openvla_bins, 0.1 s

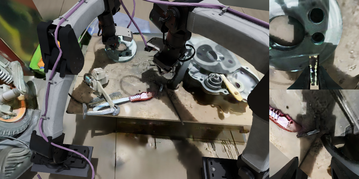R 114 -78 573, -3 45 89, 69 -64 35, 41. L -101 -204 732, 6 44 89, 12 89 -45, 10. Camera 618, -4 -47 -88

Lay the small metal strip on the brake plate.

122 132 130 128 120 116 120 128 128 127 128 128 128 0
